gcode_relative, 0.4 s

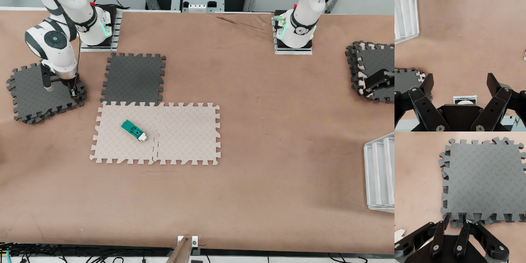R 353 -551 48, 9 -27 -96, -94 -34 1, 42. L 549 547 442, -3 -1 -100, -4 -100 1, 88. Camera 872 45 1041, -32 -2 -95, -2 100 -1

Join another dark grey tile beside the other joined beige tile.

T1 G91 G1 X0.4 Y0.2 Z-3.3 A0.0 B0.0 C0.0 S42.2
